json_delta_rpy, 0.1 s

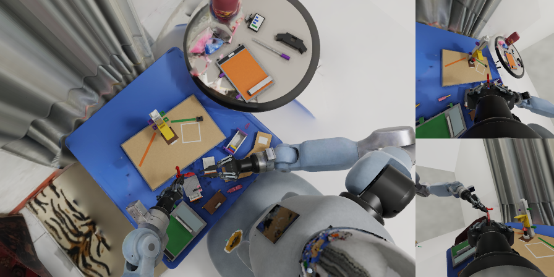R 314 20 171, 58 81 12, 81 -55 -21, 16. L 357 77 205, 23 -68 -70, -36 -72 59, 8. Camera 267 52 1304, 10 -11 -99, -73 -69 0

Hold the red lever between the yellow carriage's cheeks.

{"right": {"rotation": {"roll": 0.1, "pitch": 0.1, "yaw": -0.1}}, "left": {"position": {"x": -0.3, "y": 0.6, "z": -0.2}, "rotation": {"roll": 0.0, "pitch": 0.4, "yaw": 0.3}, "grip": 0.00}}
